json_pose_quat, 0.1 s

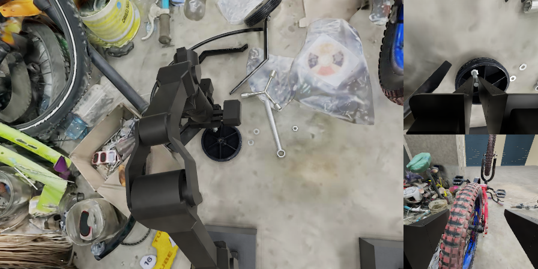R 360 -187 548, 98 2 -21, 1 -100 -2, 86. L 336 242 57, -15 -8 -99, 2 -100 8, 5. Camera 179 96 743, 18 24 -95, 4 -97 -23
{"right": {"position": [0.360, -0.187, 0.548], "rotation": [0.011, -0.777, 0.000, -0.630], "gripper": 0.086}, "left": {"position": [0.336, 0.242, 0.057], "rotation": [0.041, 0.996, 0.007, -0.074], "gripper": 0.005}}

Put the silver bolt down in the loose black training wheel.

{"left": {"position": [0.338, 0.243, 0.050], "rotation": [0.039, 0.996, 0.009, -0.076], "gripper": 0.000}}
